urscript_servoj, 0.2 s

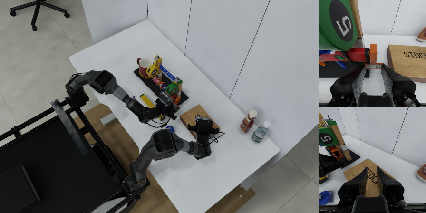R joints -19 107 -51 -85 -60 40, 416 -272 102, 67 66 -34, 71 -71 1, 22. L joints -68 135 -102 73 62 -109, 366 -107 59, 87 5 -48, 7 -100 1, 39. Camera -151 -672 1291, 31 42 -85, 81 -59 0
servoj([-0.3349, 1.8682, -0.8831, -1.4801, -1.0470, 0.7067]) # right
rq_move(198) # right
servoj([-1.1892, 2.3527, -1.7873, 1.2666, 1.0851, -1.9109]) # left
rq_move(155) # left

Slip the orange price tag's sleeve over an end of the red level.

servoj([-1.1890, 2.3496, -1.7829, 1.2666, 1.0822, -1.9125]) # left
rq_move(255) # left
